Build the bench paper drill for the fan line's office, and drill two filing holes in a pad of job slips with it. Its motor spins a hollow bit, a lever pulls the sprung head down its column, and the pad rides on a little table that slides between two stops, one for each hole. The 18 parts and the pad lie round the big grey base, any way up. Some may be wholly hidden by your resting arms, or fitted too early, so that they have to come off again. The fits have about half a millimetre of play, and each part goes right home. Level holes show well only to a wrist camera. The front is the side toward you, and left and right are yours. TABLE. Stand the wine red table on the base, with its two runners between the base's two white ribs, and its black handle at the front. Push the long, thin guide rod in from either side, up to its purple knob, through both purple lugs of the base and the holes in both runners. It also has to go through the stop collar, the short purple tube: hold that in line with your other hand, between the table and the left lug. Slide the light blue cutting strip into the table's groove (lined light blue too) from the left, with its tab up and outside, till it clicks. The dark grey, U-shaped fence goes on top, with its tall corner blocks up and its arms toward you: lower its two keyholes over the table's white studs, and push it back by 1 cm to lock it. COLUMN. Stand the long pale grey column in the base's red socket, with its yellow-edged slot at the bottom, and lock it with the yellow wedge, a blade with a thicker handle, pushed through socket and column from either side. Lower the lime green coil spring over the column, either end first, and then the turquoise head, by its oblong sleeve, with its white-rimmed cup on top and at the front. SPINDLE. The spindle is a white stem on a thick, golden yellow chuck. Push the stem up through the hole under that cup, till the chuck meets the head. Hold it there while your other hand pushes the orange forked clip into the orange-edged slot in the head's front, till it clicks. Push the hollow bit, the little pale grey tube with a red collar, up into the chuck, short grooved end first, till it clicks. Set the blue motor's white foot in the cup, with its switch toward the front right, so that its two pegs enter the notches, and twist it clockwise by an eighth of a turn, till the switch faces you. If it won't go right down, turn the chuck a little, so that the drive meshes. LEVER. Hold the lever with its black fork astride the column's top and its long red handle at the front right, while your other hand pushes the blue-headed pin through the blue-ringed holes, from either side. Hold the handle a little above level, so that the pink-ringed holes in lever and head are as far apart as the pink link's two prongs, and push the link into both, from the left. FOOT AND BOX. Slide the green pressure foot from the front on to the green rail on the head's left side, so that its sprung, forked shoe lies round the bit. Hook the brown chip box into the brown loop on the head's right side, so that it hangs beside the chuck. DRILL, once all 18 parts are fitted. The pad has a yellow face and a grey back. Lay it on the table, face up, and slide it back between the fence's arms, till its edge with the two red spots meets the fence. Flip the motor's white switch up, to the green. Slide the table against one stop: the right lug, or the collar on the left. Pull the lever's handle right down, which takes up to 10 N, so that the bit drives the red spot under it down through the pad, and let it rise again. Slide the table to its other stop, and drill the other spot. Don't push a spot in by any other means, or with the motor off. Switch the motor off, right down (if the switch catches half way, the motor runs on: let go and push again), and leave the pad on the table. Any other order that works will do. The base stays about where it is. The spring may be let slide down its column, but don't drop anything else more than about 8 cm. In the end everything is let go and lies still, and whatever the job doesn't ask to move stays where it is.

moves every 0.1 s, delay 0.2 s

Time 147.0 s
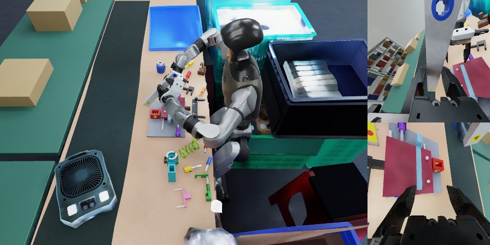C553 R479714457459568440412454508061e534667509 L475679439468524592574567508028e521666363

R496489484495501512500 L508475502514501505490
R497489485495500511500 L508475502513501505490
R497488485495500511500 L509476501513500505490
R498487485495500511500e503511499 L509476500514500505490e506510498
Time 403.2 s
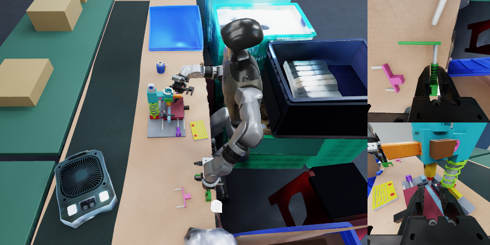C553 R483712443458525413410500544027e548703485 L521731346498600508600501504012e549650353

L501486499499503499490
L497486501499503500490
L499492500498503499490
L497496501
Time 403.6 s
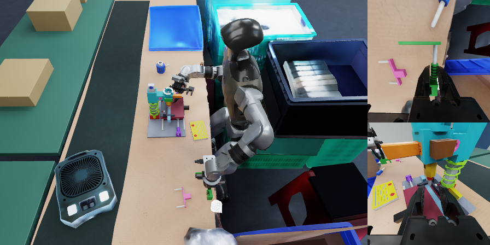C553 R483712443458525413410500544027e548703485 L523727345500600509600500504013e555650352

L497498500
L496498500
L497498500
L497498500
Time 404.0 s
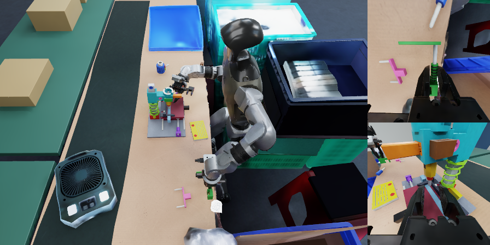C553 R483712443458525413410500544027e548703485 L523726346500600508600499503013e557651351

L497499500
hold
hold
hold
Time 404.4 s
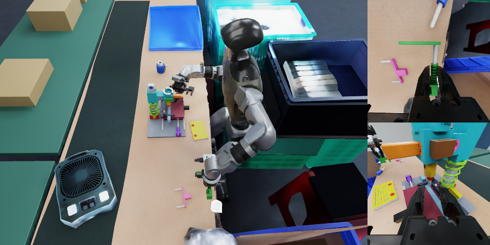C553 R483712443458525413410500544027e549703485 L522726346500600507600500502013e557651351

hold
R501495503499500502500 L499494502502499500490
R502490506497500504500 L497489505504498500490
R503485508496499506500 L496485507506497501490
R503482508495499507500 L495484510507497501490
R503482508495499508500 L495484510507497501490
R502487506496499505500 L496489508505498501490
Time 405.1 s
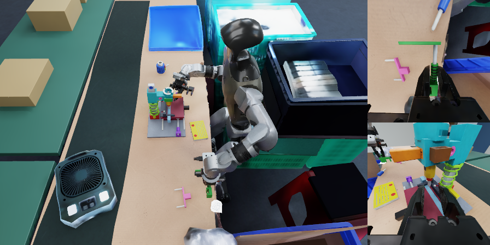C553 R484708446457521412410497544027e550702486 L521722347500599511600500505013e559651351

R501487505496499506505 L496490508506497501490
R501487505496499506505 L495488510508496501490
R501485506495499507500 L493486512509496501490
R502485506495499507500 L493485511509495501490
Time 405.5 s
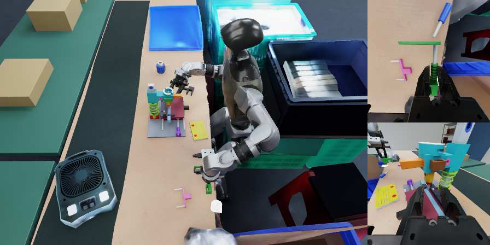C553 R485704447457514411410492543031e550702486 L520718349499598518600499508013e560652351

R502485506495499507500 L493485511509495501490
R501489504496499505500 L494490508507496502490
R501489503495499505505 L494490508507496502490
R502487503495499506505 L494489509508495501490
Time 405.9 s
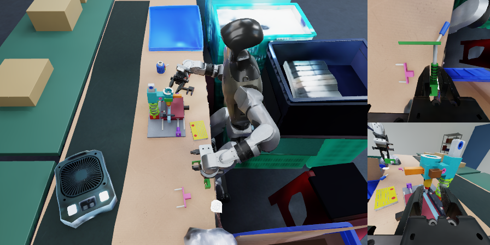C553 R485699449457507410410487542031e550702486 L518714353498596527599499512013e560652351

R502483504494499508500 L493486511509494501490
R502482505494499508500 L492486512510494501490
R502485504494500507500 L493488511509495501490
R502485504495500507506 L493488512509496501490
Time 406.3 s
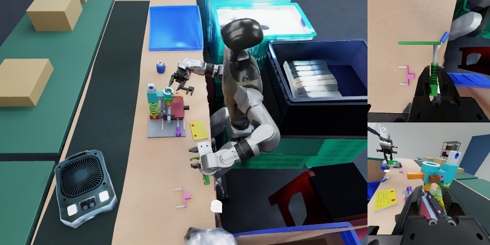C553 R486695450459499409411482541035e550702486 L517710356496594535598498517013e561652351

R502483503494499508506e500499503 L492487512509495502490
R503482503494499509500 L491486513510495502490
R503482503494499509500 L492485514511495502490
R502486502495500507500 L494488511509496501490
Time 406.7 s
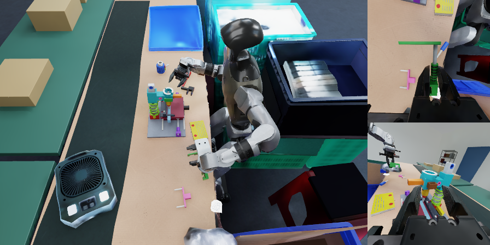C553 R487690452460490409412476542041e550702486 L515707359493590543597496522013e561652351

R502485502495500507505 L493488512509496501490
R502483501495499508505 L493488512509496501490
R503481500494499509500 L492487514511495501490
R503480500494499509500e498499502 L492486515511495502490
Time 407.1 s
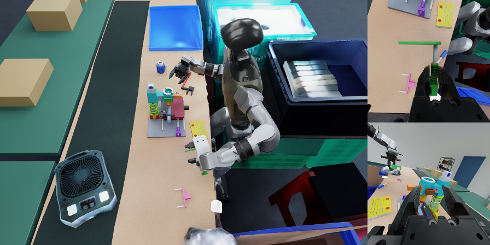C553 R487685452461482410414471543045e550702486 L513703362491585551596494527013e561652351

R503484500495500507500e499498504 L493489512509497501490
R502485497496499507500 L494489511508497501490
R501484494496499507500 L494490510508497501490
R501482492496500507500 L494490510508496501490
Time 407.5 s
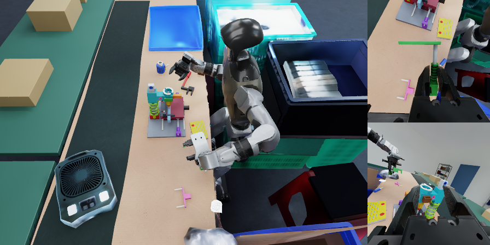C553 R488680452463474411417466544045e549702486 L511700366488580559595492530013e561652351

R501482492496500507500 L494489511508496502490
R501483492496499507500 L494489512509496502490
R501485493496499506500 L493489510508497502490e499495501
R500487490497500505500 L493490510508497501490e498495501
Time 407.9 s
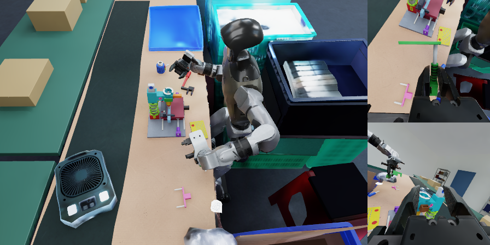C553 R488674450466468412420461545045e547703485 L510697369485575565593489534013e560652351

R499488488498500504500 L492488510508497502490
R497488485499500503500 L491486510508496504490
R497490485499500502500 L493489510508496502490
R497490485499499502500 L494489511508496502490
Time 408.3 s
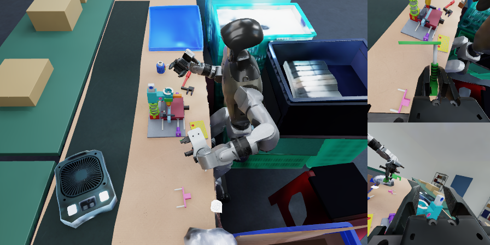C553 R488670447467463413422458547045e545703483 L508695372482570569592487537013e560651351

R497490485499499502500 L493489510508496501490
R498494490 L493488512510496501490
R499498494 L492487513511495502490
R500499497 L492486515512495502490
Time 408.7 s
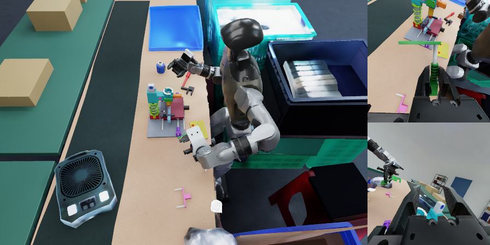C553 R487666443469461413423457547045e543703482 L506692375478564574590484540013e560651351

R500499497 L492486515512495501490
R500499497 L492486514512494501490
R500500498 L492486514512494501490
L492486515512494501490
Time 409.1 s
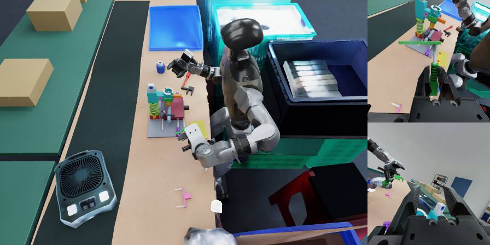C553 R487666442469461413423457547045e543703482 L504689379473554580588480543013e560651351

L493487514512495501490
L493487514512495501490
L492486514512494501490
L492486514512494501490
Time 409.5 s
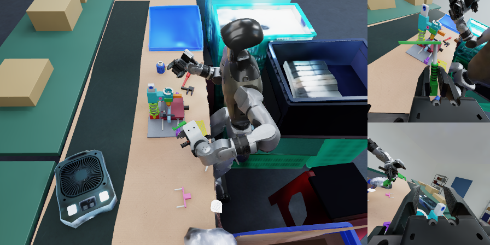C553 R487666442469461413423457547045e543703482 L501685384468544584585475546013e561652351

L493487513512495501490
L493487513512495501490
L493486514512494501490
L492485515512494501490
